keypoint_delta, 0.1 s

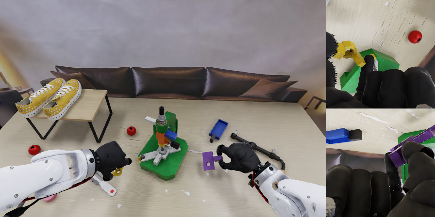R 208 601 355, -68 71 21, -5 24 -97, 14, tips -37 -137 192, -18 -152 190, -42 -128 96, -29 -131 86, -8 -124 83. L -177 593 317, -2 100 0, 60 1 80, 47, tips -27 120 204, -17 176 191, -28 134 93, -16 135 89, 2 128 78. Camera 686, -1 69 73, 100 1 0

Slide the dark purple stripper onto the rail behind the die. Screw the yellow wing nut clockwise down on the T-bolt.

R487513495484482498481474526t500500500r500500500 L513493508472499464532501536t500500500i500500500m500500500r500500500
